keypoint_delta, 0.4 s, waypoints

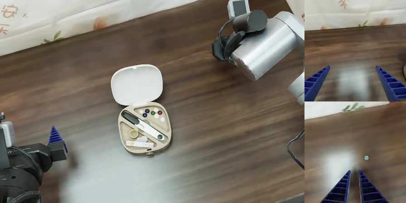R 194 843 460, -7 85 52, 99 0 13, 21. L -260 766 217, -13 57 81, 99 -2 17, 103. Camera 881, 0 94 35, 100 0 0

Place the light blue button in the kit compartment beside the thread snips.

R522518527505499507515499502
